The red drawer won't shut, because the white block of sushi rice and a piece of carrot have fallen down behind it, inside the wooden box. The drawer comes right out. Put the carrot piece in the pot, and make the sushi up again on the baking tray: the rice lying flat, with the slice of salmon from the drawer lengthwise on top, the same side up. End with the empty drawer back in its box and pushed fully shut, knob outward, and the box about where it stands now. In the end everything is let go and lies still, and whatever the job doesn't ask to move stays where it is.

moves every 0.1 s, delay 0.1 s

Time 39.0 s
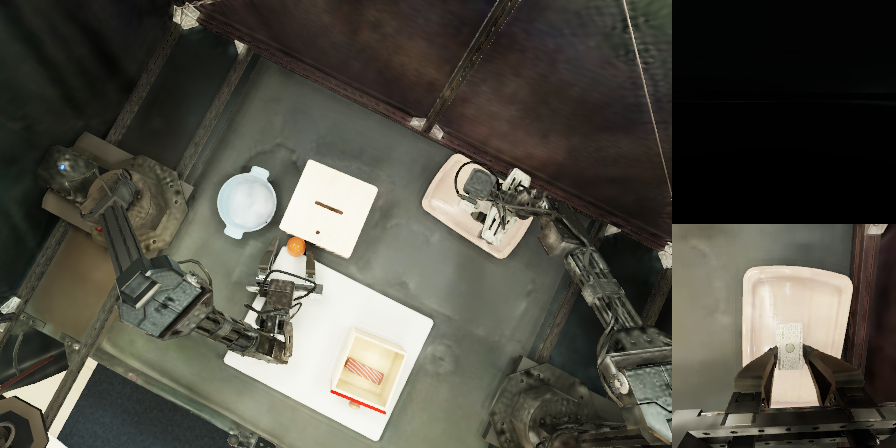C585 R575743283470594514546502589035 L476739262512523596401501513059

R500501501500500500516 L503502496496506501500
R500501501500500500516 L507503493493512502500
R500501501500500500514 L509504490491516502500
R500498502 L509505490491517503500
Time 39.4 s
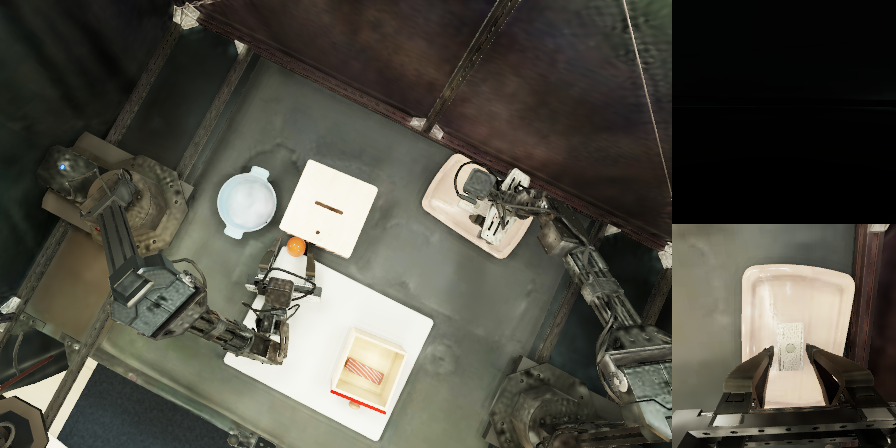C585 R575744283470594513546502589050 L477740260523530593403501523059

R500498502 L506502493494511502500
R499498501 L503501497498505502500
R500498501
hold
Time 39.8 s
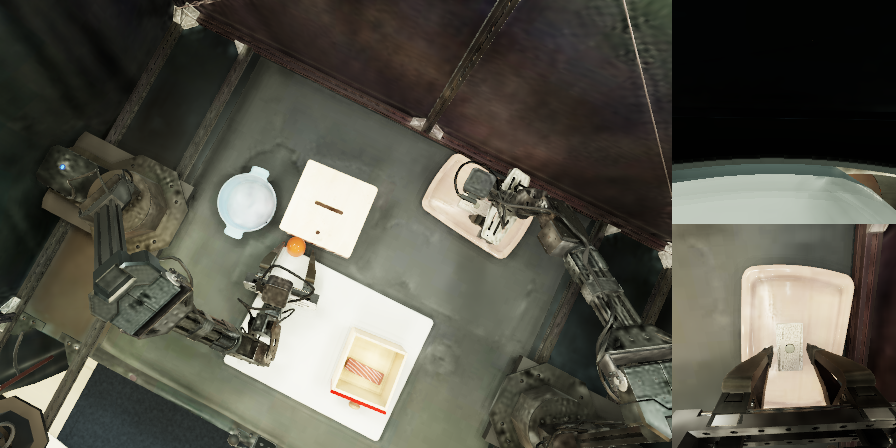C585 R575744283470594514546502589050 L478741258530535588405502532059

R500485500 L500501500500501501460
R500473500 L501501501500501501460
R496461496 L501500501500500501460
R492457490 L500500500500500501462
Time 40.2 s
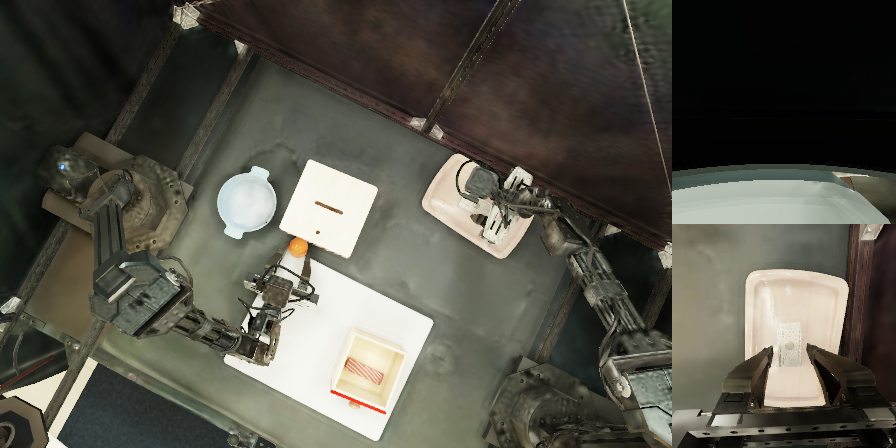C585 R575738283470594513546503589050 L479741258531536588406501533039

R481464474500498499500 L500500500500500500462
R469473458499497498500 L500500500500500500462
R462481446498497498500
R461484442498497497500
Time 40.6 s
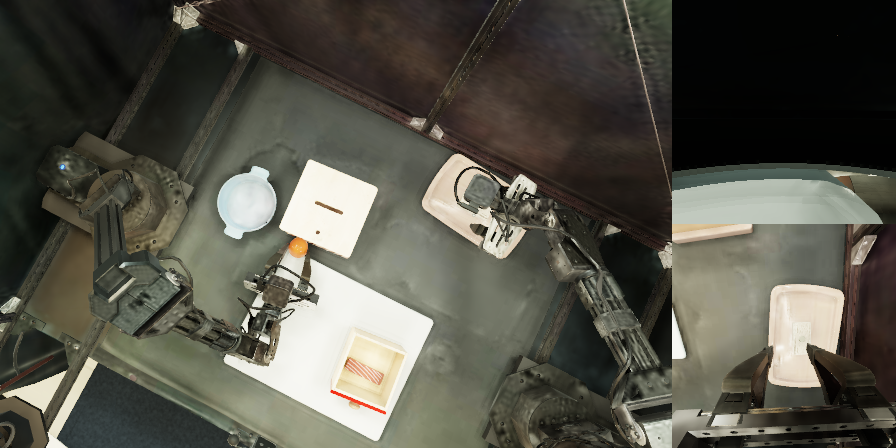C585 R565725270471595513546502589050 L479741258531536588406501533039

R463485443499497497500 L496495492
R465487443499497497500 L492491484
R465489444499497497500 L487480486
R465492442498497497500 L486472488
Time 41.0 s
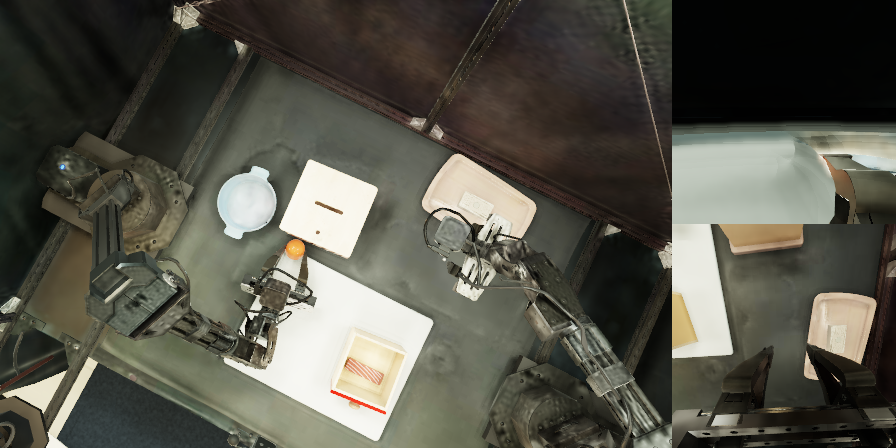C585 R552719251473595512545501589050 L475736255531536588406500533039

R466495442498496496500 L475469503496502501490
R466497441498496496500 L463472517493503503490
R466500442498497496500 L454475526490504504490
R467502442498497496500 L450479529489505505490
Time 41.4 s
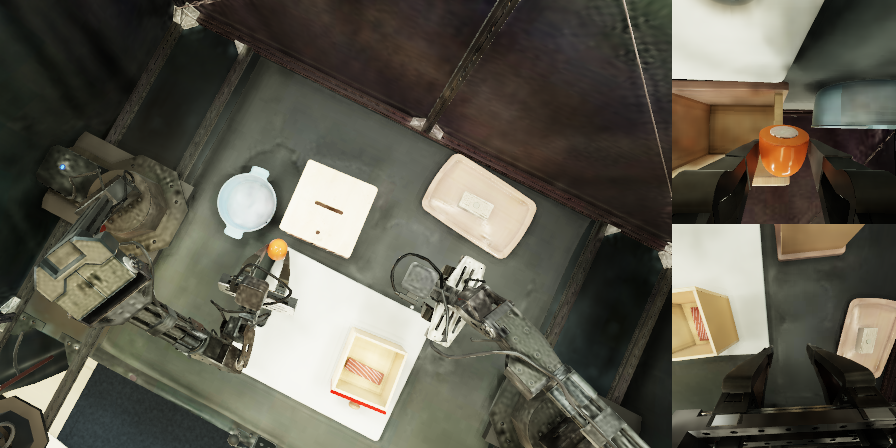C585 R541717234475596510544502590050 L465727259533543584407501536039

R467506442498496496500 L454483528490505505490
R468508442498496496500 L459487525491505505490
R468508443498496496494 L475494515495503503490
R467508443499496496494 L488500507
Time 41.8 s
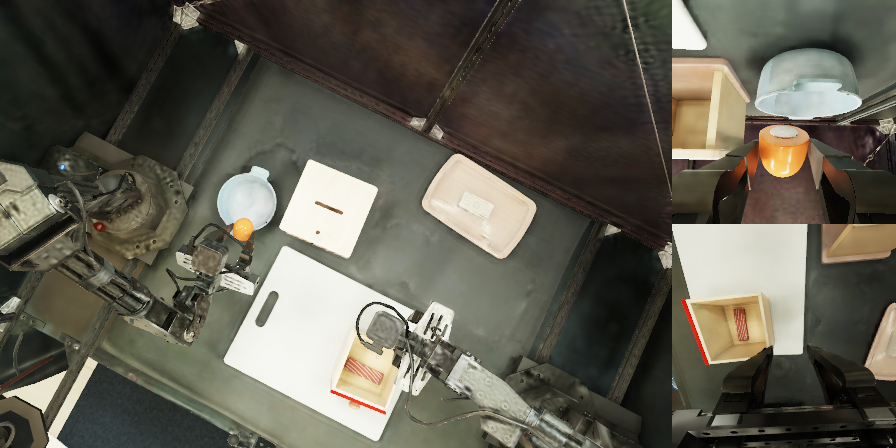C585 R529717215477597507542503591048 L451720268535554576409503540039

R469507451499497496495 L496503502
R472506457500497497500 L498503501
R483505475500498498500 L499503500
R492504489 L499503501
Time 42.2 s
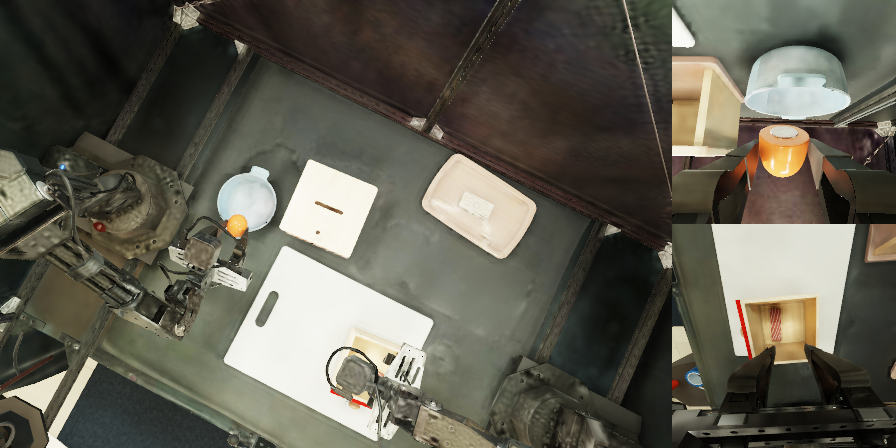C585 R519718199479598505540504592043 L450720268535555576409502541039

R498504498 L500503501
R499503499
R499503500
R499502499
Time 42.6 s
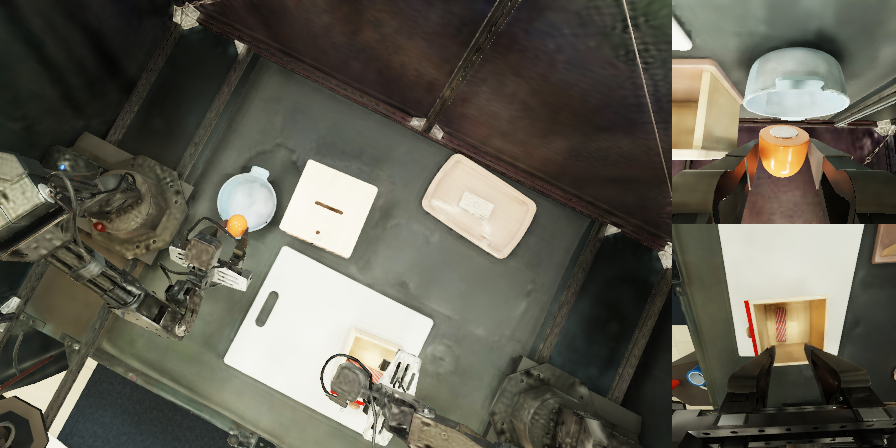C585 R519719199480598506540503591043 L450721268535554576409501541039

R500502499
hold
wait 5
R497509501494499494500 L502502507493502503490
R495518501487499489500 L504505514487504507490
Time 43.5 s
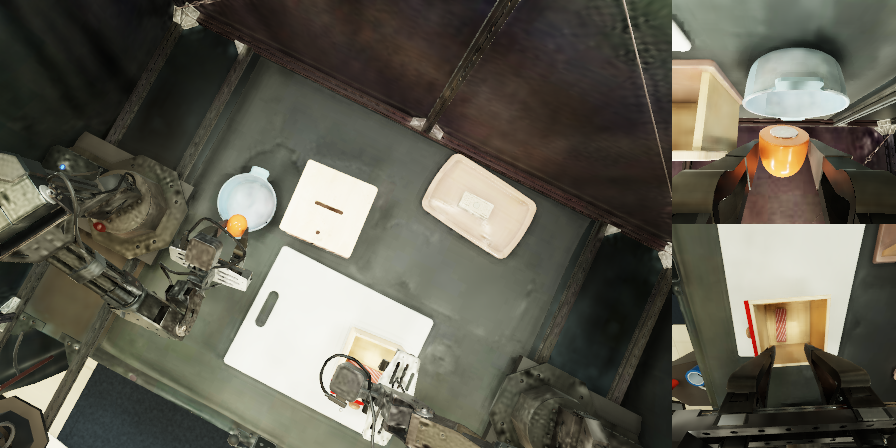C585 R518721198484599501538505592043 L451722269535558573410499543039

R495528503486500488500 L507506520483504508490
R496531504487501489500 L508506521482504507490
R497533501492501494500 L507507521481504507490
R498534499496501498500 L506507520481504508490
